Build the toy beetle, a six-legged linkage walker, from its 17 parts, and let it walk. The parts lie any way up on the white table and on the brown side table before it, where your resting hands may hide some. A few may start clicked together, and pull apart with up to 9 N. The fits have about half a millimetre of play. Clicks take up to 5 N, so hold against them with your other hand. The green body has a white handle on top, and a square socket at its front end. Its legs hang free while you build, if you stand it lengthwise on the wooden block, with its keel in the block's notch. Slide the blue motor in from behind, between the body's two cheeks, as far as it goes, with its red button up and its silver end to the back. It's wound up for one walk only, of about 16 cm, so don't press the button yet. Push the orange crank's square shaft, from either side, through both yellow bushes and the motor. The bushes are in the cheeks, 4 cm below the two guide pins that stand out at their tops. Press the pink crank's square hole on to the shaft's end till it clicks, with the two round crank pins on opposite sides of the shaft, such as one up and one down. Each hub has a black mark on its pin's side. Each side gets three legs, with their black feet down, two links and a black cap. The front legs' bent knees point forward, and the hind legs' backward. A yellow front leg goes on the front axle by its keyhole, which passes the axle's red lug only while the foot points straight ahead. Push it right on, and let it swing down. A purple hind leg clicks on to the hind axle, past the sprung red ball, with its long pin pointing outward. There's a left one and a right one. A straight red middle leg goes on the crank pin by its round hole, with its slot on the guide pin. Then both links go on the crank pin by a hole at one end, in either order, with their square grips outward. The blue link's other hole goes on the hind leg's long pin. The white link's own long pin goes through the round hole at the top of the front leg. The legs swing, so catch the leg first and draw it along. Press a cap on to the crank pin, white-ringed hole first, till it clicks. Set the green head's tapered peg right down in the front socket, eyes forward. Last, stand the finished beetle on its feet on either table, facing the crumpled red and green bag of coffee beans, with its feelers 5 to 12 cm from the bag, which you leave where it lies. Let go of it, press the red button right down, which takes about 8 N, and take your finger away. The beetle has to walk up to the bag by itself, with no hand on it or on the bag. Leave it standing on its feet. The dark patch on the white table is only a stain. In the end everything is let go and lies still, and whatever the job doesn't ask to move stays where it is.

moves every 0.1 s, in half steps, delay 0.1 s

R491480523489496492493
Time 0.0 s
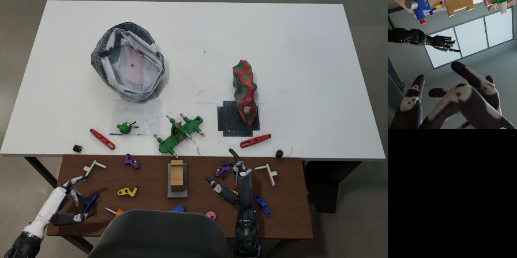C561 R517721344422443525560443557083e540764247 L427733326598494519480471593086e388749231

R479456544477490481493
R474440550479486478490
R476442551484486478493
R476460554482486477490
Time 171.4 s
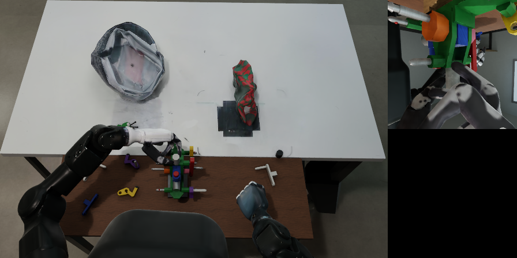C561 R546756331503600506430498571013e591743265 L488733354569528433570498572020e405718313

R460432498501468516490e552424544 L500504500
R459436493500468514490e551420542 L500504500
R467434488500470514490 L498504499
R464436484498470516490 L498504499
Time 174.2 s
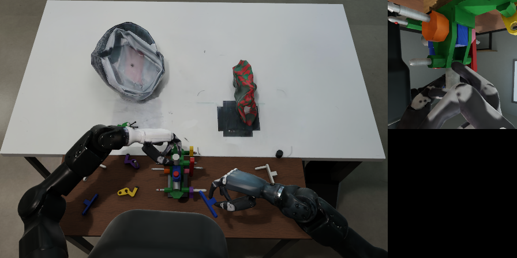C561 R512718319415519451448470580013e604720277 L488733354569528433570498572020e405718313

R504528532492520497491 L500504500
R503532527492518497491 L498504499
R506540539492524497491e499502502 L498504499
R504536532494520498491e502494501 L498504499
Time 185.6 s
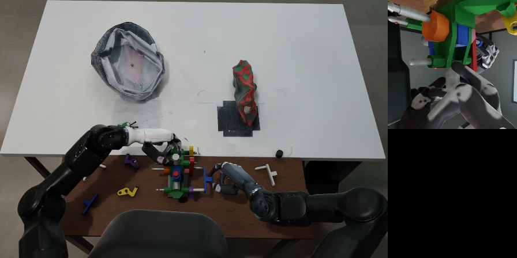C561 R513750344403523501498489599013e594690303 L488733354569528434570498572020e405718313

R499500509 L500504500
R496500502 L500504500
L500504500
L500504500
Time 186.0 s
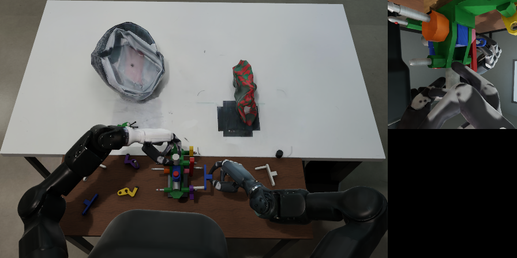C561 R513750346403523501499490599013e594690303 L488733354569528434570498572020e405718313

L500504500
L500504500
L500504500
L500504500
R498498499 L500504500
R496496499503500500491 L500504500
R491496499 L500504500
R488498499 L500504500
R490502497 L500504500
R490504497 L500504500
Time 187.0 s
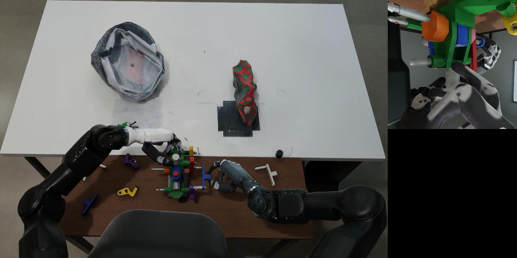C561 R511750346403523501499489599013e593690304 L488733354569528434570498572020e405718313

R494504498e489492509 L500504500
R497502498e491490509 L500504500
R497496500 L500504500
L500504500
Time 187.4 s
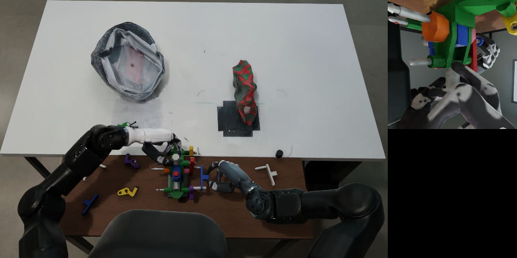C561 R510750345403522501499489599013e591690305 L488733354569528434570498572020e405718313

L500504500
L500504500
L500504500
L500504500
R496500499500502500491 L500504500
R494500498500504497491 L500504500
R488502496499502502491 L500504500
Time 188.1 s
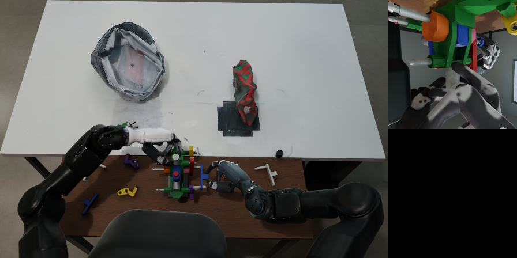C561 R510750346403523503500489599013e591690306 L488733354569528434570498572020e405718313

R485500497500498507491 L500504500
R488502499501496506491e494500505 L500504500
R492502501500494503491e494494505 L500504500
R489498502500492497491 L500504500
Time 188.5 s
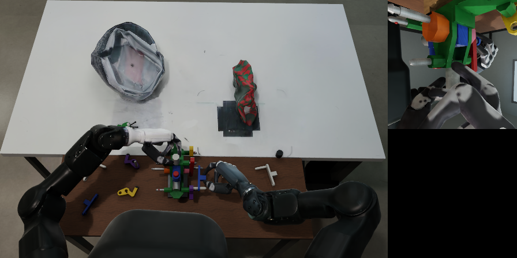C561 R508750345402520502500489599013e590690306 L488733354569528434570498572020e405718313

R490496503500494493491 L500504500
R489496502502498494491 L500504500
R488496499502502494491 L500504500
R487500498500506497491 L500504500
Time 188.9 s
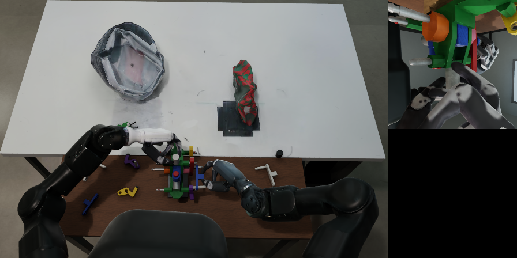C561 R507750346403524500497489599013e588689308 L488733354569528434570498572020e405718313

R485500497499506502491 L500504500
R491502496499500504491 L500504500
R495500497499494504491 L500504500
Re498492503 L500504500
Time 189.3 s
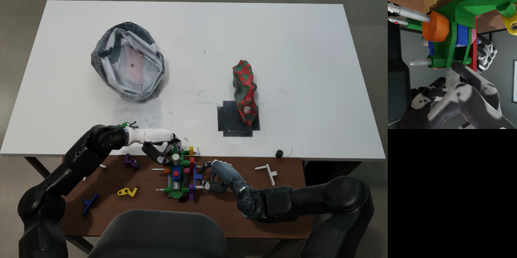C561 R505750345403524502500489599013e586689309 L488733354569528434570498572020e405718313

Re495492504 L500504500
L500504500
L500504500
L500504500
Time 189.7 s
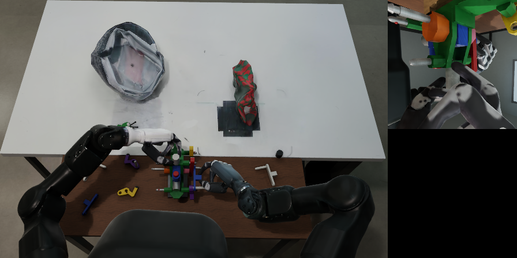C561 R505750345403523501498489599013e586688309 L488733354569528434570498572020e405718313

L500504500
L500504500
L500504500
L500504500
R500500500499500502491 L500504500
R499500502499500502515 L500504500
R500502500499500502515 L500504500
R500502500500500500509 L500504500
L500504500
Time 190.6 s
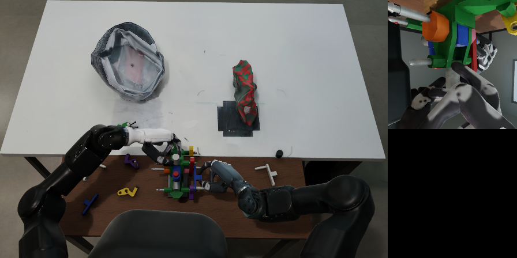C561 R505750345402522501498489599017e586688309 L488733354569528434570498572020e405718313

L500504500
L500504500
L500504500
L500504500
L500504500
L500504500
L500504500
L500504500
L500504500
L500504500
R526494499 L500504500
R552488500 L500504500
R573484508505496506500 L500504500
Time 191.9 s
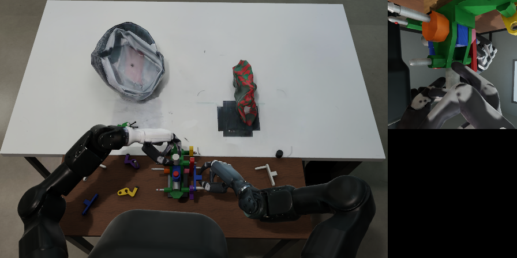C561 R506750345402522499497490599017e588688308 L488733354569528434570498572020e405718313

R579482513512490511500 L500504500
R591492524516488512500 L500504500
R599504524519484511500 L500504500
R573510518511494505500e543530454 L500504500
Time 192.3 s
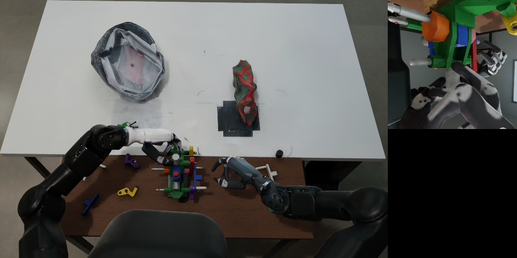C561 R517745347402514487485478596017e597687300 L488733354569528434570498572020e405718313

R571520514508496499500e536534457 L500504500
R576524508514488498500 L500504500
R579526513514492498500 L500504500
R580528515511496491505 L500504500
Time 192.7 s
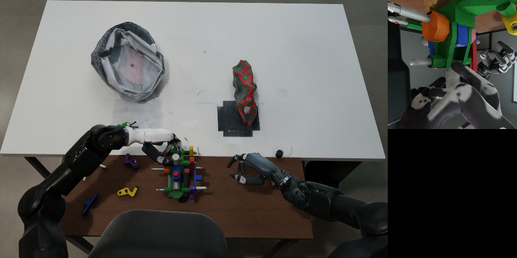C561 R529746350403514480476467591017e603693293 L488733354569528434570498572020e405718313

R581532511509496487505e532590427 L500504500
R590546505506500485500 L500504500
R568566485495504489500 L500504500
R556580476487506488500e501564457 L500504500
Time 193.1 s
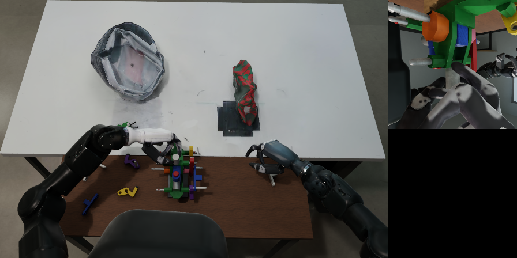C561 R544744357406526479469457585019e607706283 L488733354569528434570498572020e405718313

R551564487491502481500 L500504500
R560540506497504480500 L500504500
R561540507492506477500 L500504500
R559546508489508475500 L500504500
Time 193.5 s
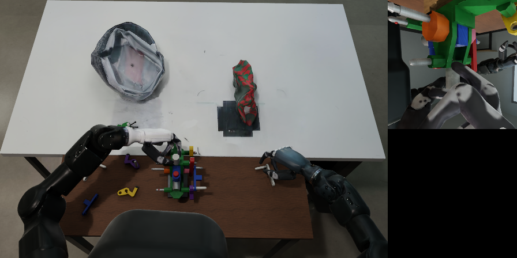C561 R556754356410539480466466588019e607714278 L488733354569528434570498572020e405718313

R544532507492506480500 L500504500
R541518512491508481500 L500504500
R541520512488508482500 L500504500
R541518512488508482500e497496508 L500504500
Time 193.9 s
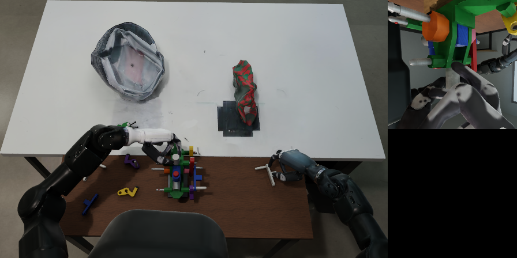C561 R564762357415549481467478592019e607713278 L488733354569528434570498572020e405718313

R526508509494506488500e497502505 L500504500
R515508506495504494500 L500504500
R513516502493502493500 L500504500
R515516503493504493500 L500504500
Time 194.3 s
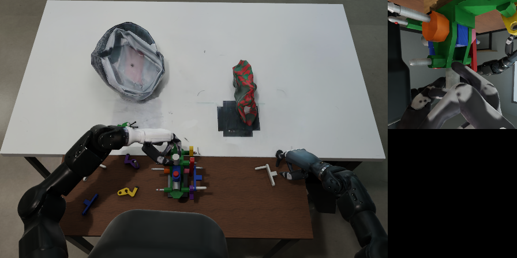C561 R570765358419555482470486594019e607713279 L488733354569528434570498572020e405718313

R511510505495504494500 L500504500
R509508504495502494500 L500504500
R508508503493502495500 L500504500
R509508504493502495500 L500504500
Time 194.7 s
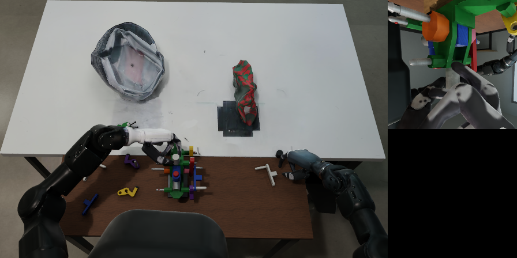C561 R573768359421558482472492596019e606713281 L488733354569528434570498572020e405718313

R509508504495502494500 L500504500
R505504503 L500504500
L500504500
L500504500
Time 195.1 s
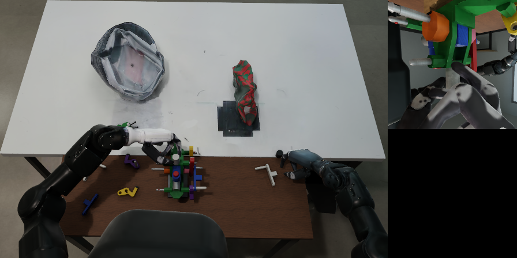C561 R574769360422560481473495596019e605712282 L488733354569528434570498572020e405718313

L500504500
L500504500
L500504500
L500504500
L500504500
L500504500
R488508496 L500504500
R479514495 L500504500
R473516493 L500504500
R477516494 L500504500
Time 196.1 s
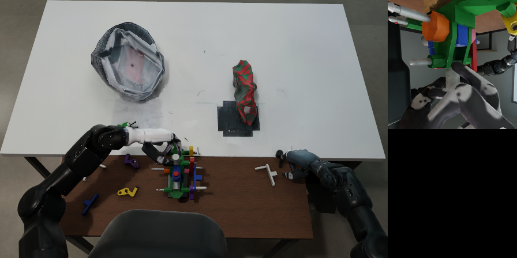C561 R573770360423560481473496596019e605713282 L488733354569528434570498572020e405718313

R485512494 L500504500
R486510495 L500504500
R486510495 L500504500
R483512496 L500504500
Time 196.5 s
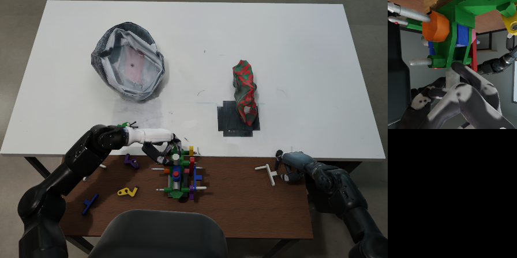C561 R570772359423560481473496596019e605714282 L488733354569528434570498572020e405718313

R483512496 L500504500
R488508496 L500504500
R494504498500500503478 L500504500
R498500499502500501478 L500504500
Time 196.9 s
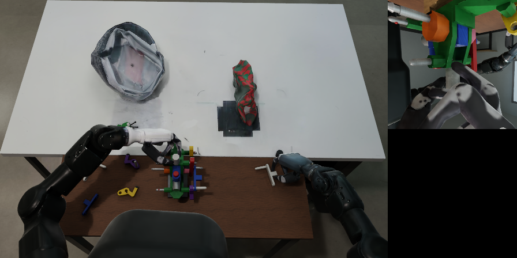C561 R568774358423560481473496596016e604715282 L488733354569528434570498572020e405718313

R497500498502500501490 L500504500
R498502499500500500490 L500504500
R498500499499500502490 L500504500
L500504500
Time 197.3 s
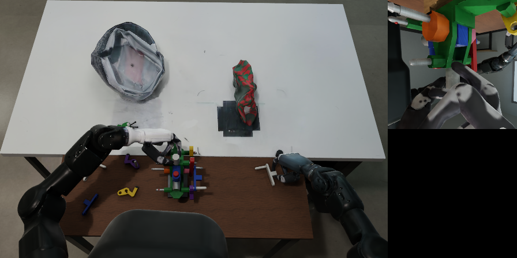C561 R568774358422560481473495596013e604715282 L488733354569528434570498572020e405718313

L500504500
L500504500
L500504500
L500504500
L500504500
L500504500
L500504500
R500474500 L500504500
R498446499 L500504500
R475444504500504497491 L500504500
R455450512500508497491 L500504500
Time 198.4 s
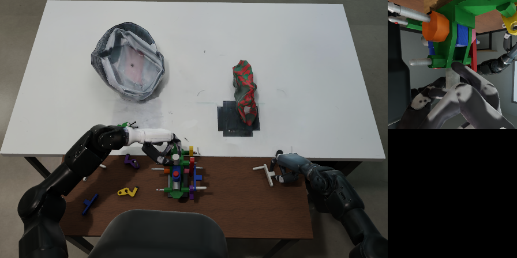C561 R566770357422559480474497596013e605714282 L488733354569528433570498572020e405718313

R437460506500504500491 L500504500
R427466506499504502491 L500504500
R424468507496504502491 L500504500
R418468508496504502491 L500504500
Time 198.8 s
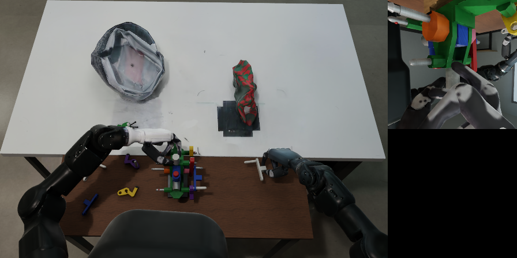C561 R556763359421559484480500598013e604712284 L488733354569528433570498572020e405718313

R438474507 L500504500
R437474506499500502491 L500504500
R432476505497506500491 L500504500
R418468508499504502491 L500504500
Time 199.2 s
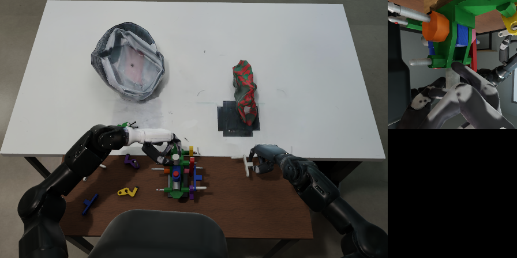C561 R544759360420559487485502599013e600710290 L488733354569528433570498572020e405718313

R435474505499500502491 L500504500
R449458520505506496491e470334579 L500504500
R459420547515508493491 L500504500
R447408553517502497491 L500504500
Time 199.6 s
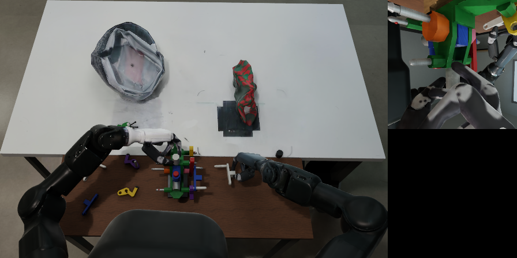C561 R532762356418556485489511599013e595696301 L488733354569528433570498572020e405718313

R443438531511498498491 L500504500
R453466513506498499491 L500504500
R463476508503498500491 L500504500
R471482506e469466519 L500504500
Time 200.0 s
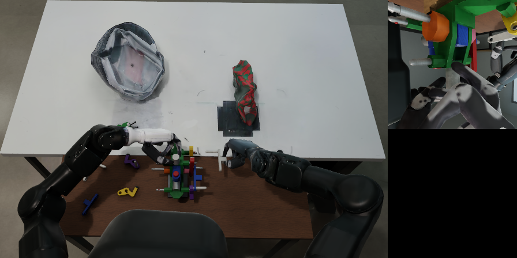C561 R524752361418556489491507599013e588683308 L488733354569528433570498572020e405718313

R477486505501500498491e470468518 L500504500
R475482507 L500504500
R475482507 L500504500
R480490503 L500504500
